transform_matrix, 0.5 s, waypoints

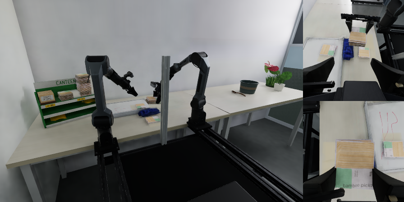R 236 -101 128, 1 43 -90, 100 -8 -3, 69. L 259 60 203, 1 -70 -71, -100 0 -2, 99. Camera -714 328 519, 86 -36 -36, -38 -93 1
right matrix: 0.086 0.996 0.011 0.236 0.897 -0.082 0.435 -0.101 0.434 -0.028 -0.900 0.128; gripper: 0.069
left matrix: -0.008 -1.000 0.014 0.259 -0.714 -0.004 -0.700 0.060 0.700 -0.016 -0.714 0.203; gripper: 0.099

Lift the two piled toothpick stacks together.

right matrix: 0.084 0.996 0.034 0.243 0.889 -0.090 0.448 -0.098 0.449 -0.007 -0.893 0.137; gripper: 0.058
left matrix: -0.017 -1.000 -0.001 0.259 -0.711 0.012 -0.703 0.059 0.703 -0.011 -0.711 0.202; gripper: 0.100
